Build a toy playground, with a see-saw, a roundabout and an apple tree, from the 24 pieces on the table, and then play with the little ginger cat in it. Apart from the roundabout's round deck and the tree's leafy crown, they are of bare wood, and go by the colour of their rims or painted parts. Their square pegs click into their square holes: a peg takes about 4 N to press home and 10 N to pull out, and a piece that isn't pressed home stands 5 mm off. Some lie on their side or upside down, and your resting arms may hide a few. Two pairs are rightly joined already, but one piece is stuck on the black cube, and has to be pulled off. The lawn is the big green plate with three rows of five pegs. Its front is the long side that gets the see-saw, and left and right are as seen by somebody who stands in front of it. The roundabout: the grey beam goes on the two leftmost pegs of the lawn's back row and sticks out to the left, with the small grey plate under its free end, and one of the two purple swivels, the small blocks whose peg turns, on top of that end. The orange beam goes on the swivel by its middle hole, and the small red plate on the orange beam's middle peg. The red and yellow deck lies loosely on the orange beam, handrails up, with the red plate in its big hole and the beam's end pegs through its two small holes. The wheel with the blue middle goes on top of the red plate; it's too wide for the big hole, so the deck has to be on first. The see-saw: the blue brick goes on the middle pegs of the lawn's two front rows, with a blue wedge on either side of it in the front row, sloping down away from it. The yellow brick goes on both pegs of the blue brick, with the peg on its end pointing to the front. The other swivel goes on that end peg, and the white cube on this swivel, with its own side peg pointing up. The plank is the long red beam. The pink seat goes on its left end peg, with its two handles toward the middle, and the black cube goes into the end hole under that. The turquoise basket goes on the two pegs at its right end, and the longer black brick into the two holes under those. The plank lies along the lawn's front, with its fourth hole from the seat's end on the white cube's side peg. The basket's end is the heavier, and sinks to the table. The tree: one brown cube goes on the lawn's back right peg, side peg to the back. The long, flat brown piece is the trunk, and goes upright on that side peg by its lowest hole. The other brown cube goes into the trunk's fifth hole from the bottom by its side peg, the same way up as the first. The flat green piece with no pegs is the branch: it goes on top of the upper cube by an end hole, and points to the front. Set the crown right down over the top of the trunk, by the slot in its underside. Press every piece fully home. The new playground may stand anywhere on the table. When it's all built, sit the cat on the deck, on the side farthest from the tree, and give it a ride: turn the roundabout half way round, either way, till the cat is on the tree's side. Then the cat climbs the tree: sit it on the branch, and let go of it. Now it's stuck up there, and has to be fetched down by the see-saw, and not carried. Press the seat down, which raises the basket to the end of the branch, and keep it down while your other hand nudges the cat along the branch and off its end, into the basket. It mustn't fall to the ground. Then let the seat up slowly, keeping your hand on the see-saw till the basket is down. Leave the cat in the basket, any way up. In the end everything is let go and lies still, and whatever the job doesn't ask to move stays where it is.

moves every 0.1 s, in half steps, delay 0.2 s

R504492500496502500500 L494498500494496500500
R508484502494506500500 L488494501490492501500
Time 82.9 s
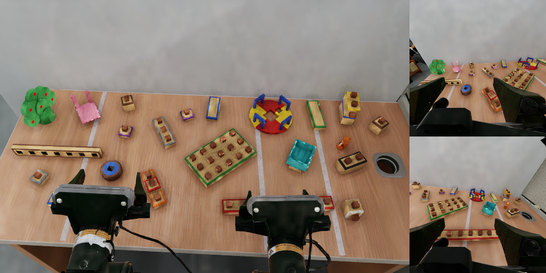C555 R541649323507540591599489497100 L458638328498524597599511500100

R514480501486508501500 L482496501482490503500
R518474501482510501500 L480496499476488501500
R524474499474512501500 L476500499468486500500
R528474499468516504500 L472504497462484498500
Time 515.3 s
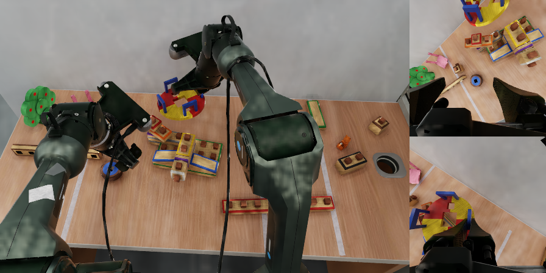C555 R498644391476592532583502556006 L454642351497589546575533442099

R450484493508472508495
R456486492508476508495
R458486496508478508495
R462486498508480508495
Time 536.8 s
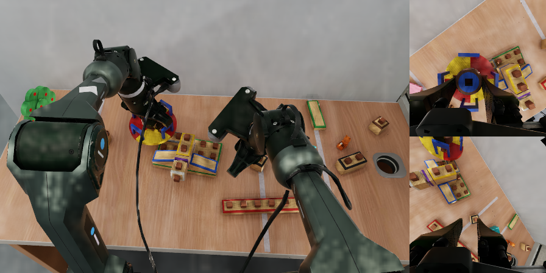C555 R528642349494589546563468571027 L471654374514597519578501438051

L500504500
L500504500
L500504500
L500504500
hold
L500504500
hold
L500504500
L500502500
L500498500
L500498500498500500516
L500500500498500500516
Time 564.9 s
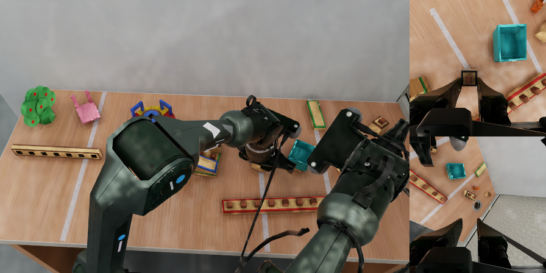C555 R581626328543577548551436557027 L537669354516596522584499446031

L488432509508498494490
L489398517513498487490
L485380525519500483490
L477380527519500483490
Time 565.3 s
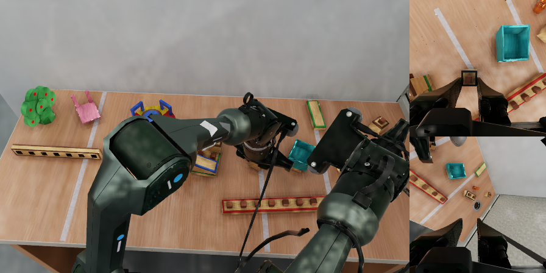C555 R581626328543577548551436557027 L535665355516596524585498447031

L464394530517498485490
L452406535515498489490
L442422533514498493490
L434434532510498497490
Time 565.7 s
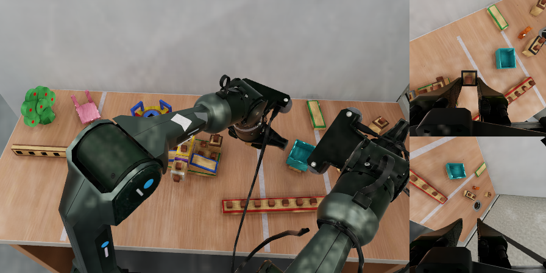C555 R581626328543577548551436557027 L529651362523591534586498448031

L435442527510498497490
L433448526508496500490
L431452526508496500490
L427456526506496500490
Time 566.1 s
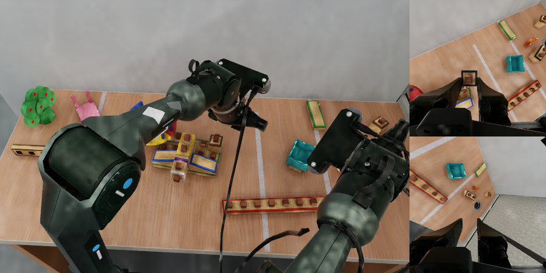C555 R581626328543577548551436557027 L518644369522590539587500450031

L451462515
L448466511504500500490
L442466511506498502490
L429462516506498504490
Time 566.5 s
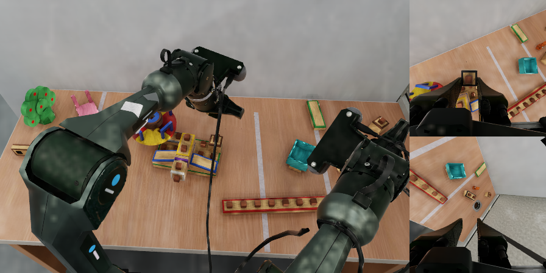C555 R581626328543577548551436557027 L507642374520589541588502453031

L448466509
L448468507504500502490
L442468505506498502490
L428466508506498502490
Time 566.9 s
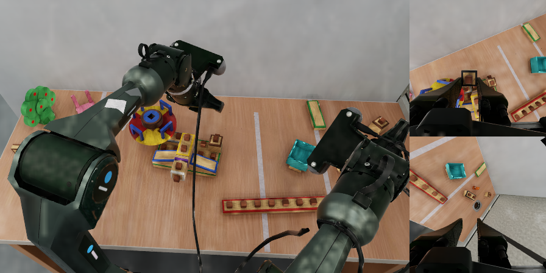C555 R581626328543577548551436557027 L496640377516589543589506455031

L446468503
L446470501504498502490
L440472499504498504490
L428472500504498504490
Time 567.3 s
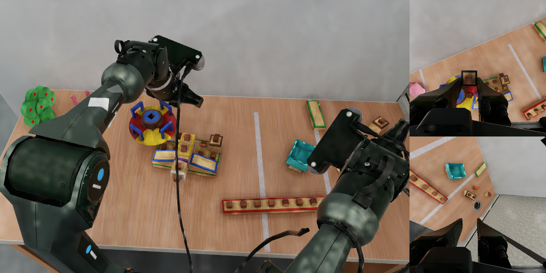C555 R581626328543577548551436557027 L484639380513589544590509457031

L448472497
L450472493502500502490
L443472491502498502490
L429474490502498504490
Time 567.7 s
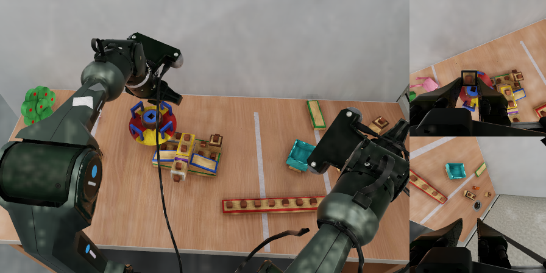C555 R581626328543577548551436557027 L472638381509589545590512459031

L449474491
L449474489504500504490
L443474485502498504490
L429474482502498504490
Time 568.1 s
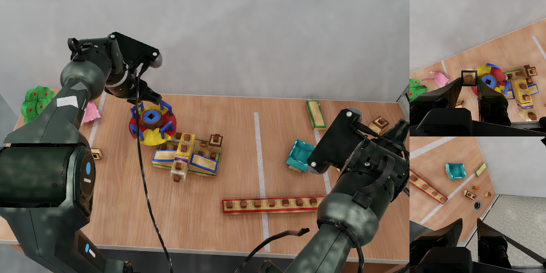C555 R581626328543577548551436557027 L461638381505589545591514460031

L451476485
L453476482504500502490
L447476479502498502490
L433476475502498504490
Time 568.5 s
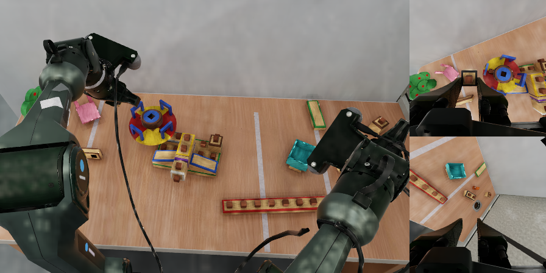C555 R581626328543577548551436557027 L449638379502590545591517462031

L453476480
L455478478502500504490
L448478473502500504490
L436478467502498504490
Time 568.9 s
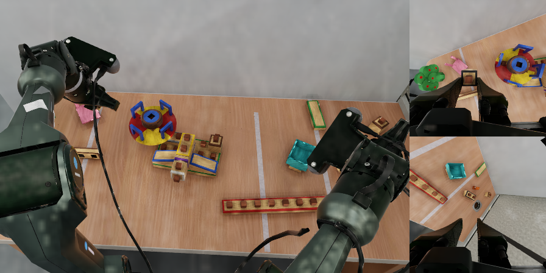C555 R581626328543577548551436557027 L438638376498590544591519464031

L457478474
L458480472502500502490
L454482466502500502490
L442482461500498502490
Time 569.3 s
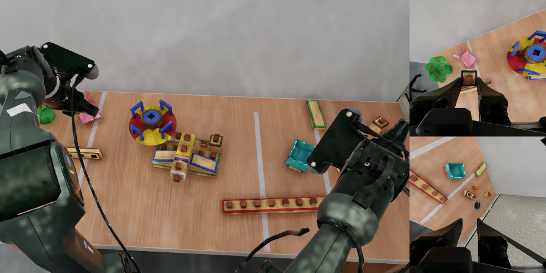C555 R581626328543577548551436557027 L427638372495590543592521466031

L460480470
L462482468502500502490
L456484464502500502490
L446488457500500502490
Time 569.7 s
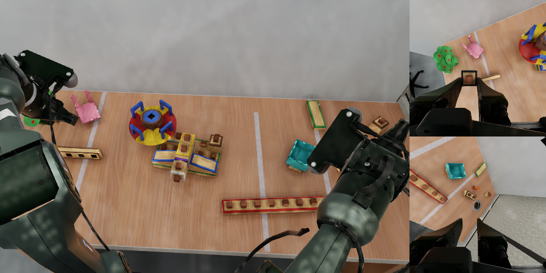C555 R581626328543577548551436557027 L417639366493591542592522468031

L464486468
L468492466500500500490
L464498462498500500490
L453502452498498498490
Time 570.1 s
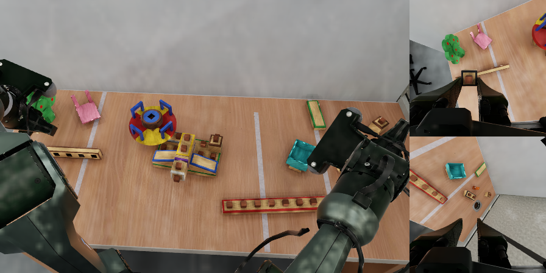C555 R581626328543577548551436557027 L407639360490591541592524469031

L468500466
L472506463498500496490
L470514460496500494490
L472516459496500494490
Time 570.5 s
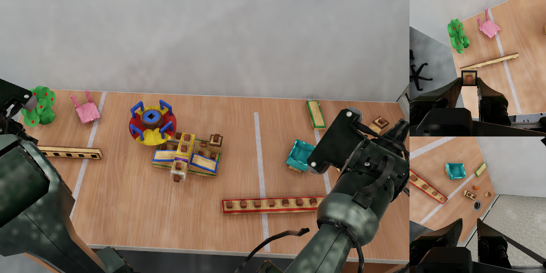C555 R581626328543577548551436557027 L398642352489591539593524471031

L472528459493500490490
L476536459493500486490
L482552463491502482490
L490560470491502480490
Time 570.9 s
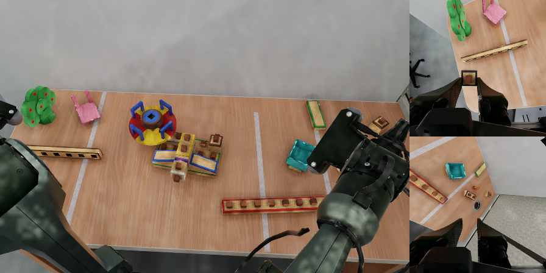C555 R581626328543577548551436557027 L391648344491594534594519472031

L501544484493502482490
L507538490495502484490
L510534493495502484490
L512532495495502484490
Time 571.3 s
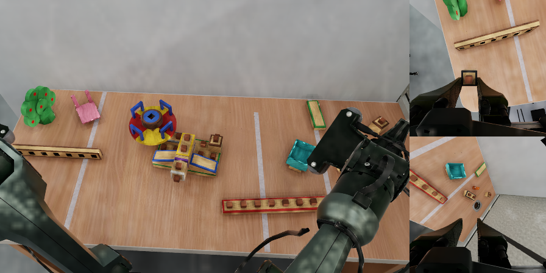C555 R581626328543577548551436557027 L388659339499596529595510472031

L512526497497502486490
L512510501499502490490
L510504505502502494490
L510504507
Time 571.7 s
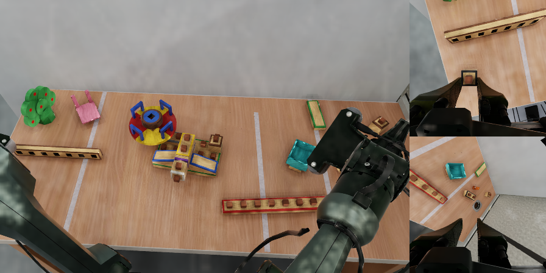C555 R581626328543577548551436557027 L388666337505597525596502471031

L510506507502500496490
L508506508
L505500510
L503500510
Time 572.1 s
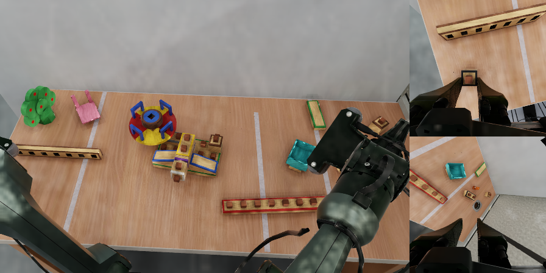C555 R581626328543577548551436557027 L390669336508597524596499471031

L503504512
L505502510
L505502510
L503502510
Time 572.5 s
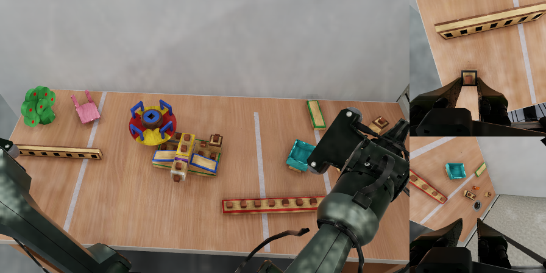C555 R581626328543577548551436557027 L389669336508597525596500471031

L503502510
L505500510
L505502510
L505502510
L503502510
L503502510
L503500510
L503500510
L505502510
L505502510
L503502510
R505506510496502506540 L502502506
R509510522495506514540 L502502500
R516518535491512524540 L502502502502500498524
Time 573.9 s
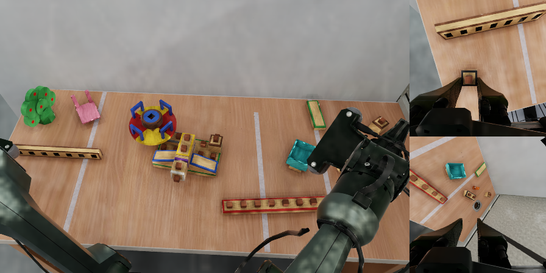C555 R581626328542577548551436558041 L389669336508596525596500471031

R520526543488516531525 L502502504502500498524
R523534549486520535513 L502500504500500500520
R523542553484522535500 L504492506
R523546553482522535500 L502466502
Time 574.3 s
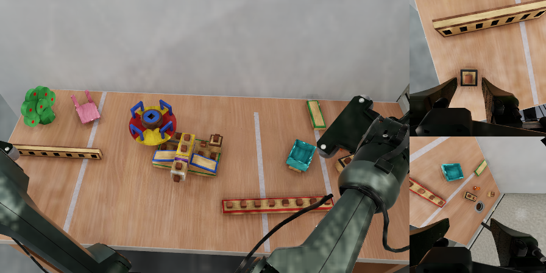C555 R586630335534585539564448557084 L389671336509596525596498472053

R521552553482524533500 L502444496
R519560551480524533500 L500430492
R515564549480524531500 L499422490
R512570545477524529500 L502442494
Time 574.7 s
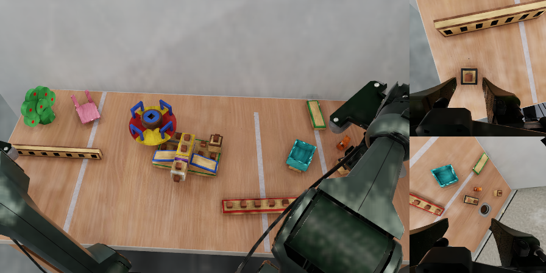C555 R591638344522594526579467552085 L389667335508596525596499471053

R508570540477522527500 L504462498
R501554526483518521500 L504476500
R497550518485514517500 L502480502
R495544514487512515500 L502480502
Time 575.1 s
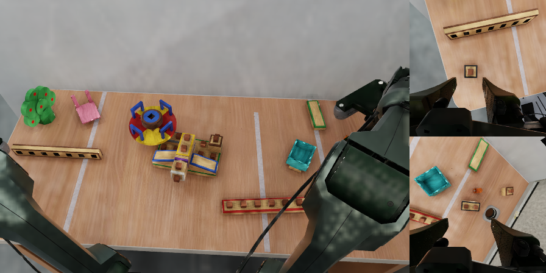C555 R595650352511599513588484544085 L389663334508596525596499471053

R495542514487510515500 L502482502
R493536510489508513500 L502488502
R492524506492506508500 L502494502
R490518505492504508500
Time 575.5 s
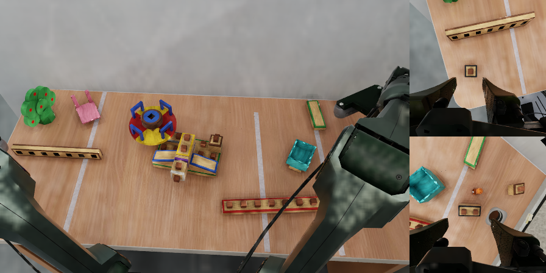C555 R596657354506600506591492540085 L389660334508596526596500471053

R488516503494504508500
R488516503494502506500
R488516501494502506500
R488516503494502506500
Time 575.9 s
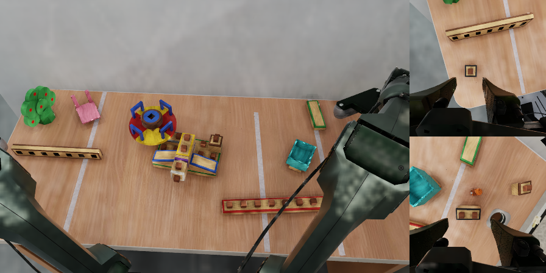C555 R596660355504600503592495538085 L389660334508596526596500472053

R488516501494502506500
R488510501494502506500
R488504499496502506500
R488500499
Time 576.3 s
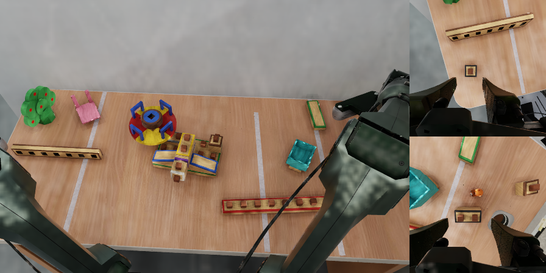C555 R596663355502600501593498537085 L389660334508596526596500472053

R488500499
R488500499
R488498499
R490498499
R492498500
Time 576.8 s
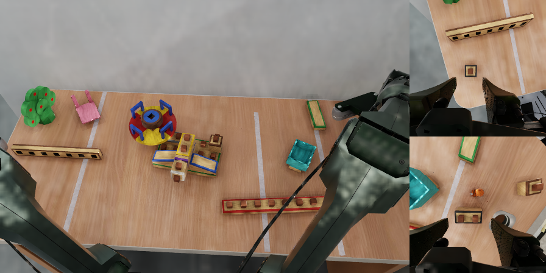C555 R596663355501600500593499537085 L389660334508596526596500472053

hold
hold
hold
hold
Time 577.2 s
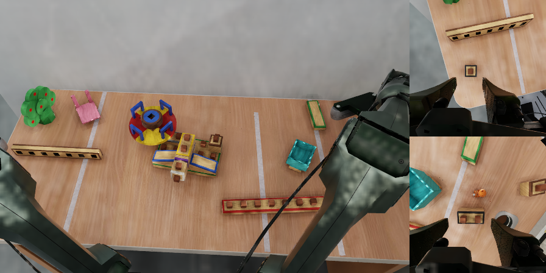C555 R595663355500600500593500537085 L389660334508596526596500472053

hold
R502516500
R502528502
R502534500
R502540498
R500538496
R500534498
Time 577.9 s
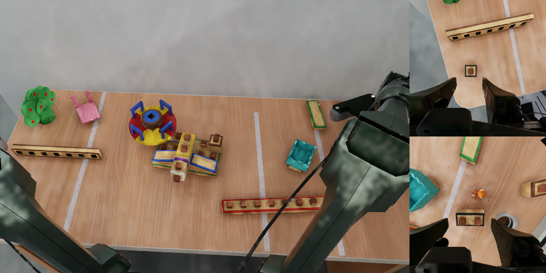C555 R595666355500600500593500537085 L389660334508596526596500472053

R500530496
R500526496
R500526496
R500528496
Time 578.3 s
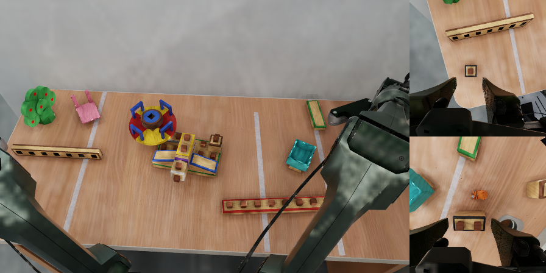C555 R595669356500600500593500537085 L389660334508596526596500472053

R500526496
R500520496
R500514494
R500512494500500498460
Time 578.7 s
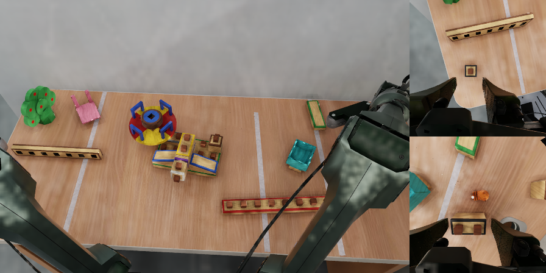C555 R595672356500600500593500537085 L389660334508596526596500472053

R500512494500500498460
R500510496500500500460
R502508496498500500460
R502508496498500500460
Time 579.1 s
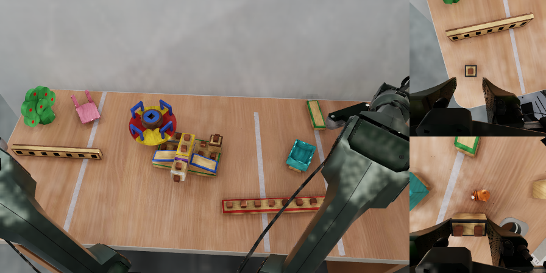C555 R595672355500600500593500537063 L389660334508596526596500472053

R500506498498500500460
R500506498
R500506498
R500506498
R500506498
R500504498
R500504498
R500504498
R500504498
R500504498
R500504498
R498504500
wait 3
R498484498
R498464498
R488458495500496500490
R480452491500494500490
R467450490502488498490
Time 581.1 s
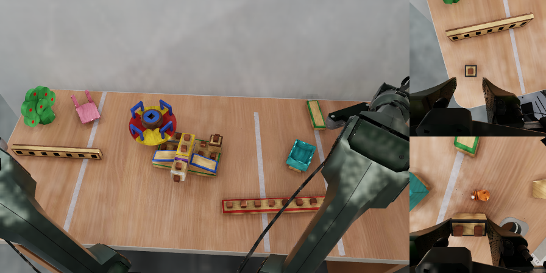C555 R594672355499600499593501536063 L389660334508596526596500472053

R455450486504486498490
R449462483506482498490
R453472482506482498490
R470476492506486496490
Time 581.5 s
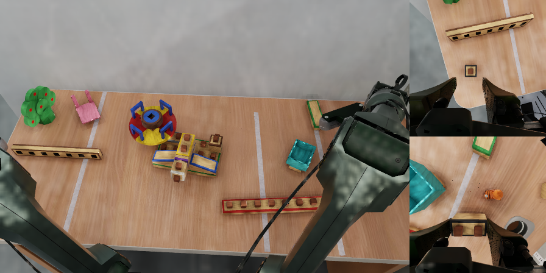C555 R587670351498600497591503541063 L389660334508596526596500472053

R480482499508490496490
R486486503508492496490
R490484505508494496490
R496486506508494496490
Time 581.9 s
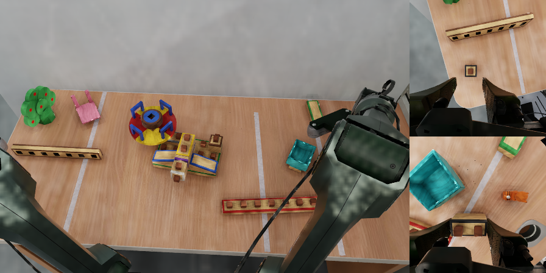C555 R582672348498600497589504546063 L389660334508596526596500472053

R498486508508496496490
R500492508506496498490
R500496508504496498490
R500500508504496498490
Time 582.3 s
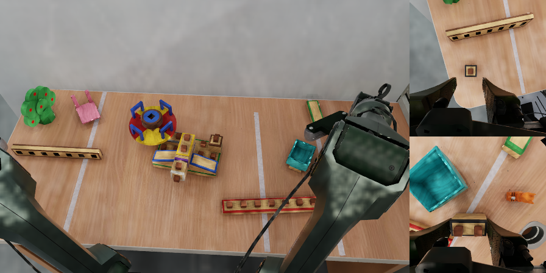C555 R581672348499600498589502546063 L389660334508596526596500472053

R500506508504496498490
R500504508504496498490
R500504508
R500504508
